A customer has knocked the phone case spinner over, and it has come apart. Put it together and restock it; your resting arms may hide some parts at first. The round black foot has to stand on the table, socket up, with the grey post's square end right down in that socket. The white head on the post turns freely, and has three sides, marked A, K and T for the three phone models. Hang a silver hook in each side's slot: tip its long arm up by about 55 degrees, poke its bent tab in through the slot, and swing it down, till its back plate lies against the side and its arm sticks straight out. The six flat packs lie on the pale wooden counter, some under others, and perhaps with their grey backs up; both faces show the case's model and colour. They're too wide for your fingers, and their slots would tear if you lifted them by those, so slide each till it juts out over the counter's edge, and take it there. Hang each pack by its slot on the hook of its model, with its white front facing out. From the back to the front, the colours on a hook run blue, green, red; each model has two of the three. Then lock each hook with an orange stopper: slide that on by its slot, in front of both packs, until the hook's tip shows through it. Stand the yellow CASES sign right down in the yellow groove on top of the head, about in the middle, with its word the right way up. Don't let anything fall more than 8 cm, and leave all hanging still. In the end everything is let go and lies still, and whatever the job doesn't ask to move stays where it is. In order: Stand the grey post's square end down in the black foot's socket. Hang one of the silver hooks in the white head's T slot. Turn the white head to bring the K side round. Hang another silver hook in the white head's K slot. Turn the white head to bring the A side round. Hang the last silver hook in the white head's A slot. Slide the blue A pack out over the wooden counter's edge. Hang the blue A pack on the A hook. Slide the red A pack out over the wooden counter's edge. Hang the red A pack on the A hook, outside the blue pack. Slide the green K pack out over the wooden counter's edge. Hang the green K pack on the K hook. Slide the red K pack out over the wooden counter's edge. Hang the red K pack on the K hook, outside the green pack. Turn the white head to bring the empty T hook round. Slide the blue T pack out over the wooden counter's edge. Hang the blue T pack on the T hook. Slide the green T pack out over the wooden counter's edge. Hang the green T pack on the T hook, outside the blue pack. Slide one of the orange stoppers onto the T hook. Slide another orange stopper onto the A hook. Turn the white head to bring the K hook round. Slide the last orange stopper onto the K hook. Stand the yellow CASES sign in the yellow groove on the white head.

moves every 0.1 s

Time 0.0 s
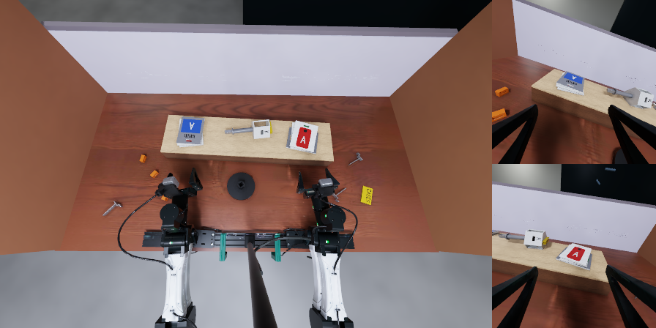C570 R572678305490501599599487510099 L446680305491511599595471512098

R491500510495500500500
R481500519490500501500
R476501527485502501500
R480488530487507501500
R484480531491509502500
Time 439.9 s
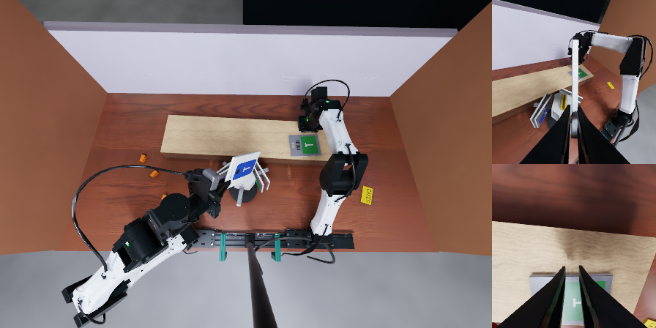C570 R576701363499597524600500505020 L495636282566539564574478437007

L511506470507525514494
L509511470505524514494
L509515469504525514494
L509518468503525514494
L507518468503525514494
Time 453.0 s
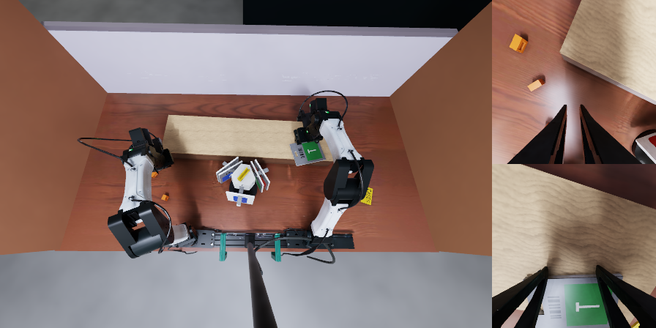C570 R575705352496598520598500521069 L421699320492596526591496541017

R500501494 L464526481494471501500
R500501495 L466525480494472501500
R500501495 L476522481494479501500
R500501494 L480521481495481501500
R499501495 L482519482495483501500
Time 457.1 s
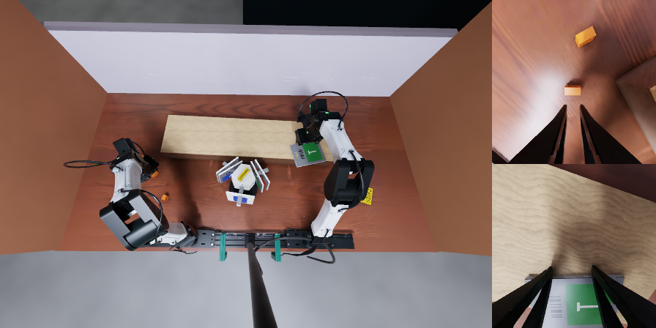C570 R574705350495598518598501522050 L401708314480596518560498580017

R500475512512500499488 L500505493497499500500
R500464516516499499500 L500505493497499500500
R499459515519496496500 L500505493497499501500
R497458512520492493500 L500505493497499501500
R496465502517488489500 L500505493497499500500
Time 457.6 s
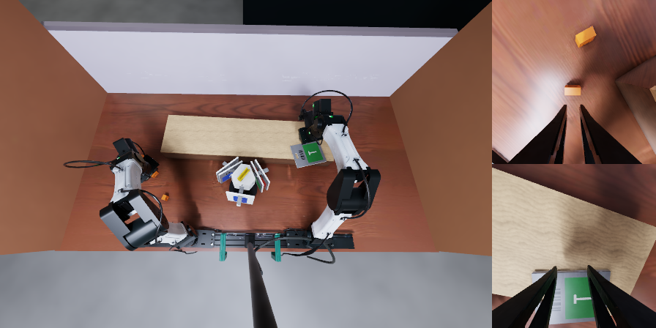C570 R575698351497595531597494525044 L401708314480596518560498580017

R492472497516484485500 L500505493497499500500
R491476493515482483500 L500505493497499500500
R493476492515482481500 L500505493497499500500
R496476490515482481500 L500505493497499500500
R497476490515482480500 L500505493497499501500
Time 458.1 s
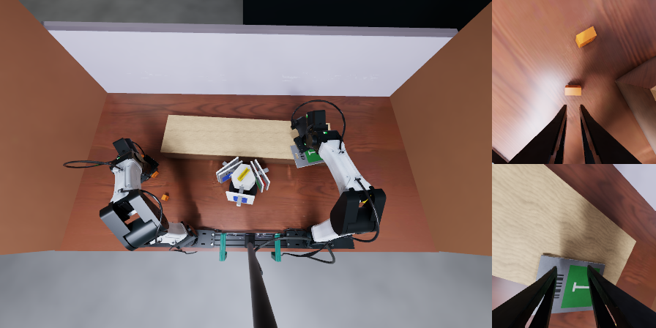C570 R571694344506589545585472545044 L401708313480596517559498580017

R497477488515483479500 L500505493497499500500
R497478488515483479500 L500504495
R499480486514484479500 L500503497
R500481486514485478500 L501502497
R501482484514486478500 L501502497
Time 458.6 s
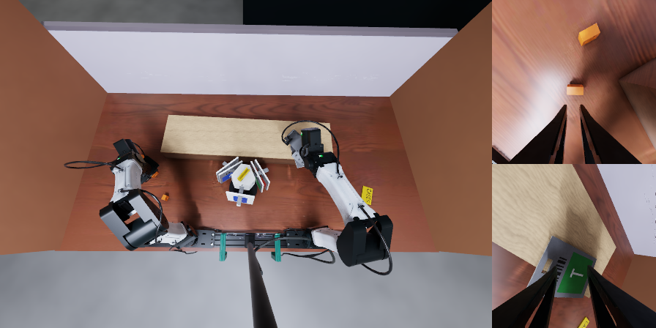C570 R569692335514579559562446557044 L401709313480597516559499581017

R501483483514486478500 L501502497
R503485482514487477500 L501502497
R504486482514487477500 L501502497
R505489480514488476500 L501502497
R506490479514489476500 L501502498
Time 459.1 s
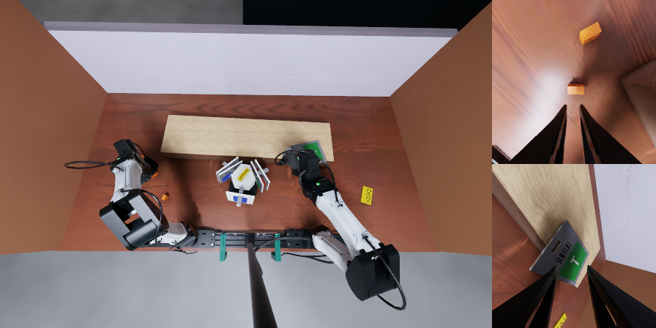C570 R570692324520564574533425557044 L401709312479597516559500581016

R507497479513490476500
R508502479513491476500
R506512481511491477500
R505518483510492478500
R504514489507494483500
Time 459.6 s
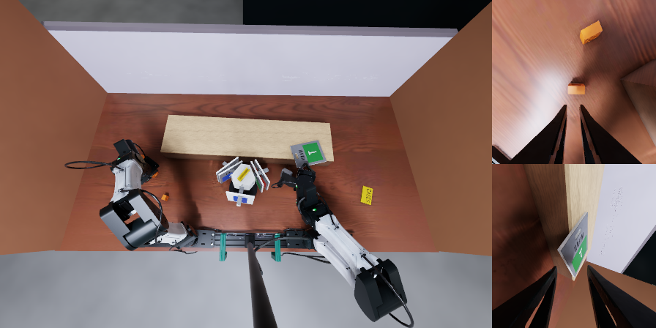C570 R572701314522548585502413549044 L401709312479597515559500581016

R505510496505496486500
R504504504507497490500
R503499512506498493500
R505500515501499495500
R504493521
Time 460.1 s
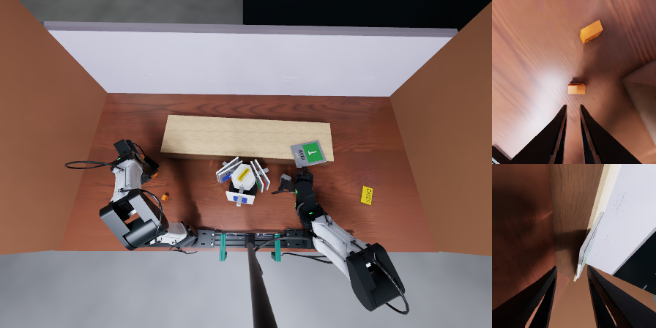C570 R574706314524543587490412547044 L401710312480597515559500581016

R501488526505499501500
R497483530507499502500
R496481531507498502500
R495480527507499503500
R496480526508499503500
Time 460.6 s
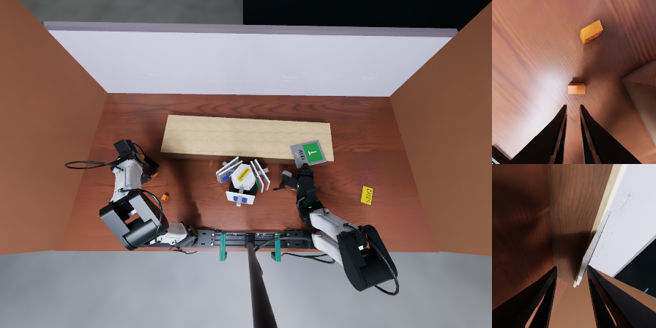C570 R576708319524544587489413547044 L401710312480597515559500581016

R496479526508499503500
R496480525507499503500
R496481520507499503500
R496483517506500503500
R497485513506500502500
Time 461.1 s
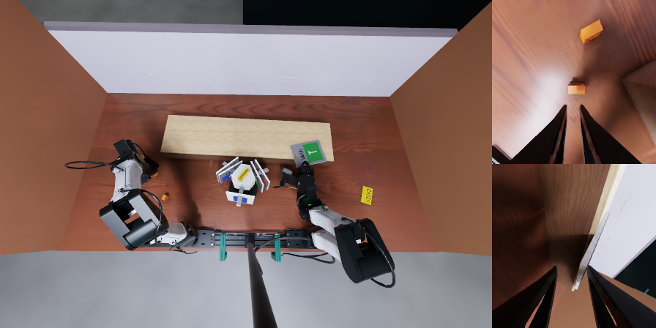C570 R576708321523544587489412547044 L401710312480597515559500581016

R497487511505500502500
R497488510505500502500
R497488510505500502500
R498488510505501502500
R498488510505500502500
R497488510505500502500
R497488510505500502500
R498489510505501502500
R497488510505501502500
R497489510504500502500
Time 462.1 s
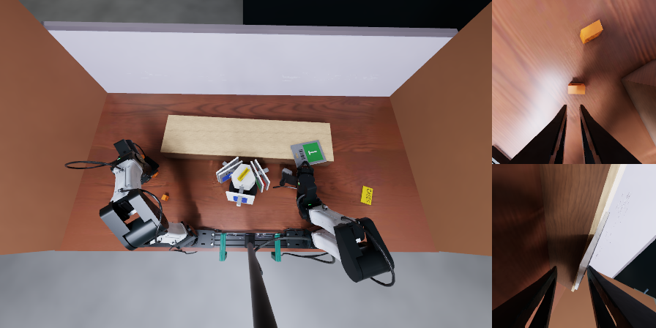C570 R576708321523543587488412547044 L401710312480597515559500581016

R498488510505500502500
R497488510505500502500
R497488510505500502500
R497488510504501502500
R497488510504500502500
R497488510505500503500
R497488510505500503500
R497488510505500502500
R498488510505501502500
R498488510505501502500
R497488510505500502500
R497488510504500503500
R497488510504500503500
R497488510505500503500
R497487510505501502500
R498488510505501502500
R498487510505501503500
R497483513507500504500
R496478517509500505500
R496478516509500505500
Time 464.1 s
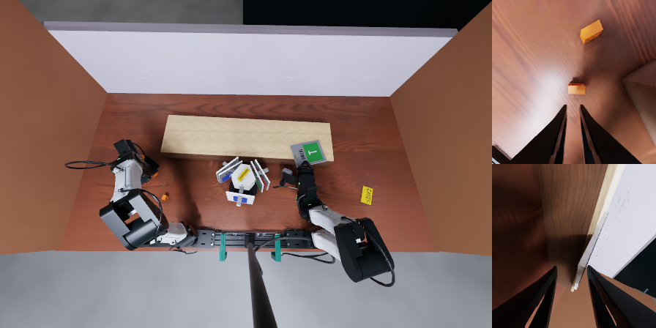C570 R576708321523543587489412546044 L401710312480597515559500581016

R497480515508501505500
R497483513507501504500
R498485511506501503500
R499488509505500503500
R499490507504500502500
R499492506504500501500
R499491506504500501500
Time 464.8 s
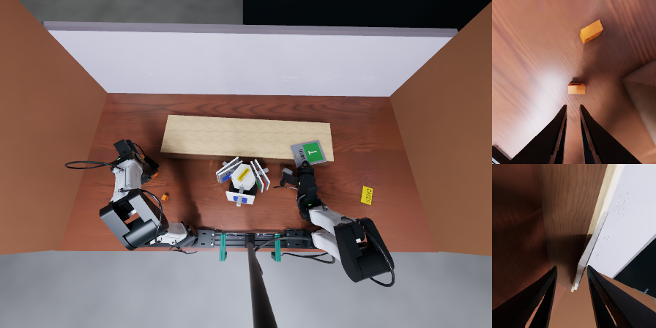C570 R576708321523543588489412546044 L401710312480597515559500581016

R499491507504500502500
R498490507504500502500
R498490507504500502500
R499490507504501502500
R499490507504501502500
R498490507504501502500
R498490508504500502500
R498490508504500502500
R498490508504500502500
R498490507504500502500
R498490507504501502500
R499490507504501502500
R498490507504501502500
R498490508504500502500
R498490507504500502500
R498490507504500502500
R498490507504501502500
R499490507504501502500
R498490507504501502500
R498490507504500502500
R498490507504500502500
R498490507504500502500
R498490507504500502500
R498490507504501502500
R497485511506501502500
R496480515508501503500
R494477517509501503500
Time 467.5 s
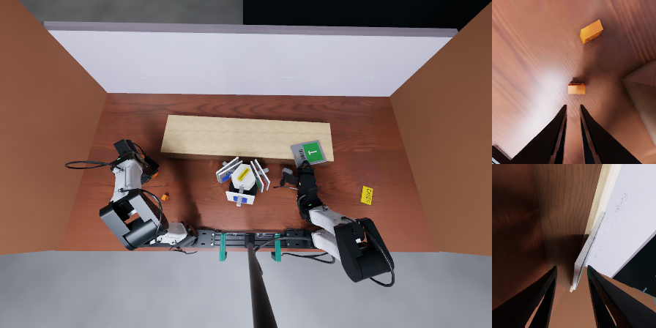C570 R576707322522541588489411544044 L401710312480597515559500581016

R493474520509502503500
R495478517507502503500
R496482514506502503500
R498490507503502502500
R499494505502502502500
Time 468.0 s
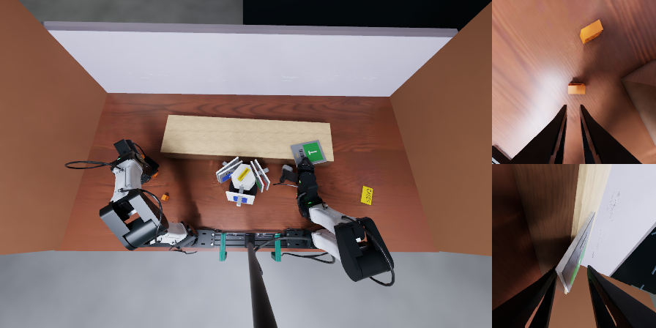C570 R575704324522539589490410542044 L401710312480597515559500581016

R499495503502502501500
R500497502
R500499501501502501500
R501503498
R502505497499502501500
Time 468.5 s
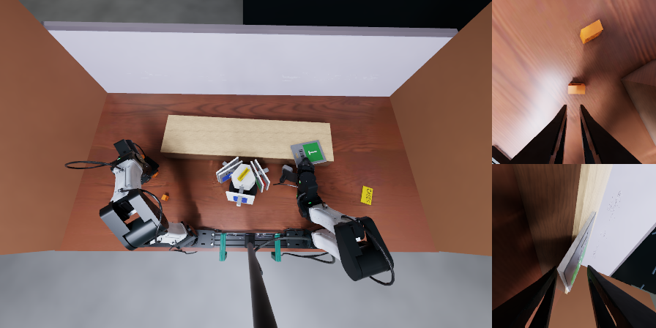C570 R575705324523539589490410542044 L401710312480597515559500581016

R501503498
hold
hold
hold
hold
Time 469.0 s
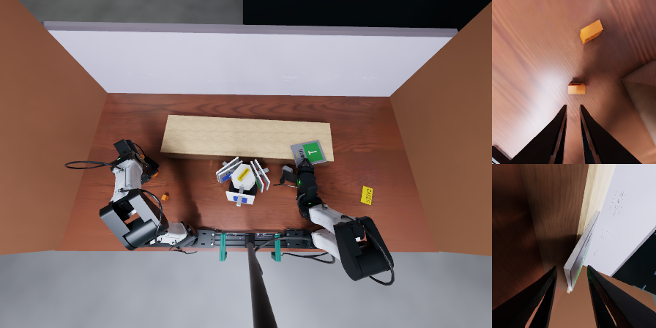C570 R576706323523540589490410543044 L401710312480597515559500581016

hold
hold
hold
hold
hold
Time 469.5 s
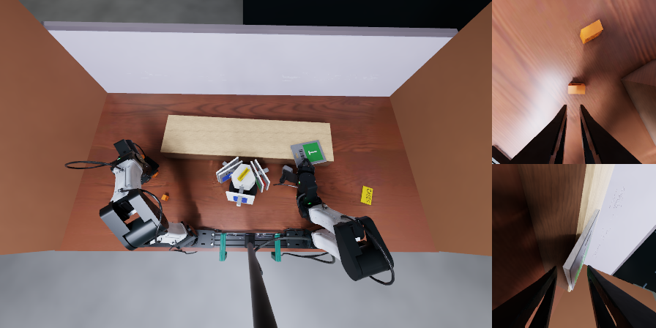C570 R576706323524540589492410543044 L401710312480597515559500581016

R499499501500499500460
R499499501500499500460
R500499501500499500481
R500506498497499499488
R499506498497498498488
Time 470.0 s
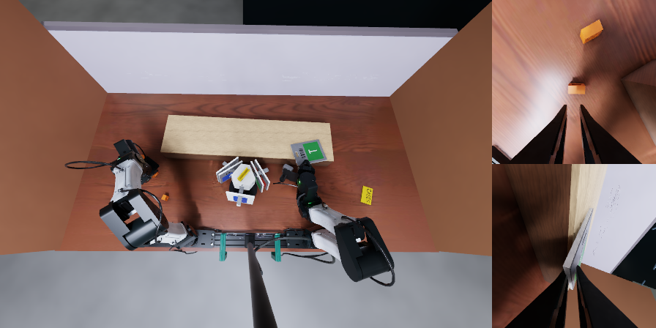C570 R576704324524537589493409540012 L401710312480597515559500581016

R499506498497498498488
R499506498497498498490
R499506498497498498490
R500499498497498498490
R500492498497498498490
R500481500
R500475502
R499468504
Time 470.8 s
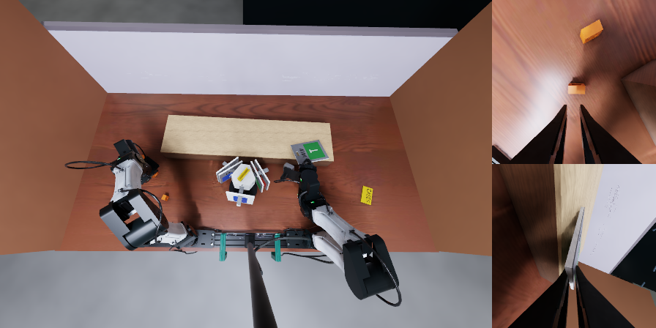C570 R576698324525540588492410543009 L401710312480597515559500581016

R497463506500498500491
R491455500499497504492
R485450495497495508494
R475441486499493516494
R467434482501493522494
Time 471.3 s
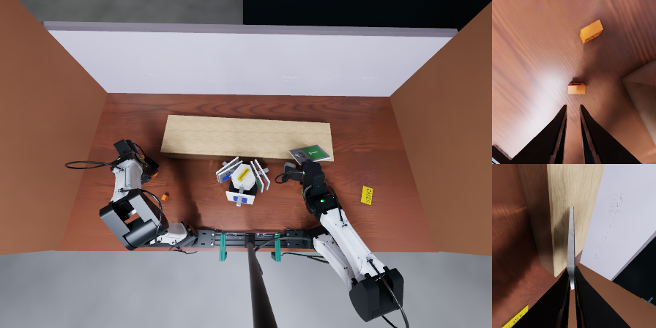C570 R572686318519556581492419558007 L401710312480597515559500581016

R465441479502493525494
R466452478502494526494
R472466481501495523494
R474471478500495523494
R475472473498495523494
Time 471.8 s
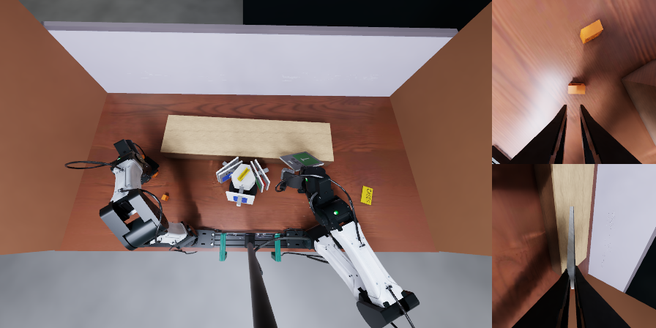C570 R562676307499565576505424565007 L401710312480597515559500581016

R477472474499495522494
R478472472498496522494
R480474467496496522494
R482476468496496521494
R483476467495497521494
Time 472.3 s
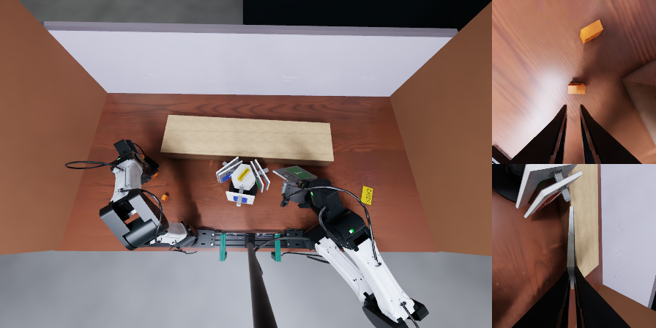C570 R556672292482571568515433573007 L401710312480597515559500581016

R485478464494496521494
R486479466494497520494
R483481467493496523494
R479484467490495525494
R475487468488494527494
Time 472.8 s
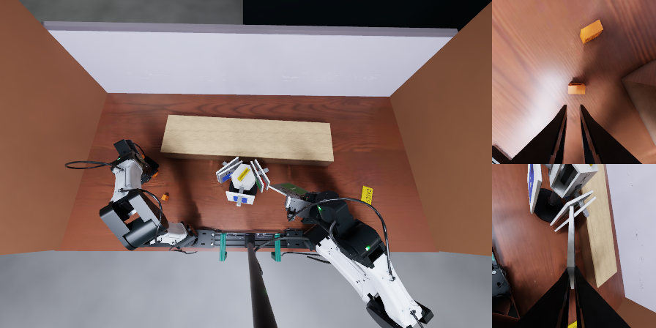C570 R552671278464575556522449583007 L401710312480597515559500581016

R470487470488492528494
R468489471487491528494
R467493470486491528494
R466501471485490527494
R466507472483491526494
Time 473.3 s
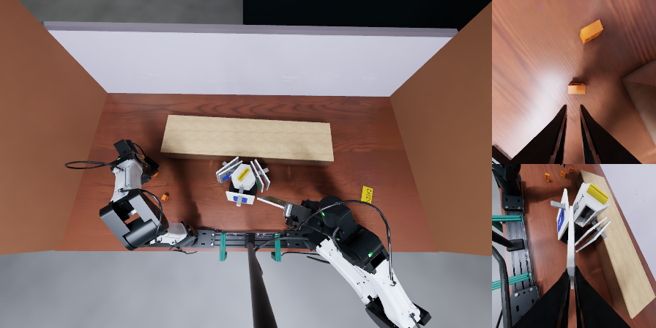C570 R541671268438568540526470592007 L401710312480597515559500581016

R466516474483490525494
R467522476484491524494
R475520480486493519494
R476521483488494516494
R473522489490495515494
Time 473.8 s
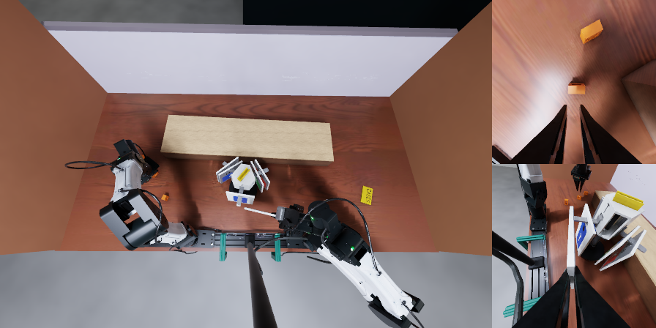C570 R530681263420554524522489597007 L401710312480597515559500581016

R473526490489495513494
R471526494490497509494
R469522497492499507494
R471522500493501503494
R482520503493504500494
